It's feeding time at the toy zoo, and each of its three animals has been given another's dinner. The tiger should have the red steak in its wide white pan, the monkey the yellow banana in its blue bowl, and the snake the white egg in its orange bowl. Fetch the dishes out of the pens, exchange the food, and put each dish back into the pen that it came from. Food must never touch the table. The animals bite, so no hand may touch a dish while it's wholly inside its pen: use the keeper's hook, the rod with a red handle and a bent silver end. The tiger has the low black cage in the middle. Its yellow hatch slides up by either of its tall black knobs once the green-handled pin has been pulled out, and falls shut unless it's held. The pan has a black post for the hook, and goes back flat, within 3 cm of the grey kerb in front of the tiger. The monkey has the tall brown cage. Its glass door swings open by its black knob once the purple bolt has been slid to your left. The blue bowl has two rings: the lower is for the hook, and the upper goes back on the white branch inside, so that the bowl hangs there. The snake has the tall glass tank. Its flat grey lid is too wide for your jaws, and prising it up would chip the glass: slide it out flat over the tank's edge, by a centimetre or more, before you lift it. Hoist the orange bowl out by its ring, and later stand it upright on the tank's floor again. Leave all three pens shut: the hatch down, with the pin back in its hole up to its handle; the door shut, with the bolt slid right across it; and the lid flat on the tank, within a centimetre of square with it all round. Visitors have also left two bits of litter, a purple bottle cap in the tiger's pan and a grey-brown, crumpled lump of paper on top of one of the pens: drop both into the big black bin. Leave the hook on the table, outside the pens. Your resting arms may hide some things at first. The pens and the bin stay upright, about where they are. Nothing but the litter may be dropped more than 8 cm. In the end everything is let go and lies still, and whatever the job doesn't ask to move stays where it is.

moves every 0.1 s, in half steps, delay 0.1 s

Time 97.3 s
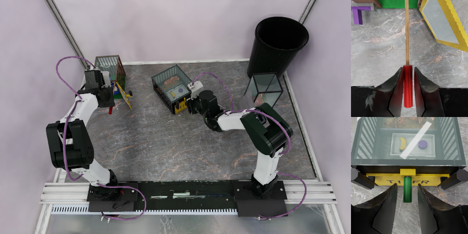C560 R504715400450535579584499554029 L412711394497580560600499506014

L500502426498502499490
L499512419
L499512410492500499490
L502512402487500499490
L504516408486498498490
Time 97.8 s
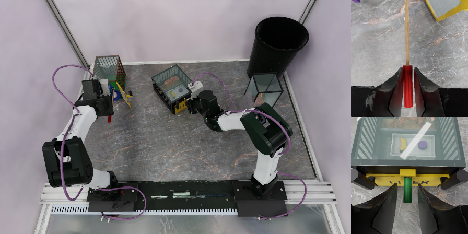C560 R504715400450535579584499554029 L413710381498579561600500504014

R501502498498500499470 L513514398481496498490
R501502498498500499470 L519510394479494497490
R501502498498500499481 L517512409479494497490
R501502498498498499490 L519506403477492498490
R499502497498498499490 L523504399474492499490
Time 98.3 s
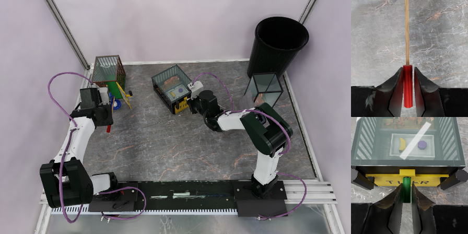C560 R504715400450534579584499554011 L416707368499582557600499504014

R499502497498498499490 L529496392473492501490
R499502497 L529482392478494501490
L526486407480496500490
L523490420480496500490
R508514482495498498490 L515500447482496501490
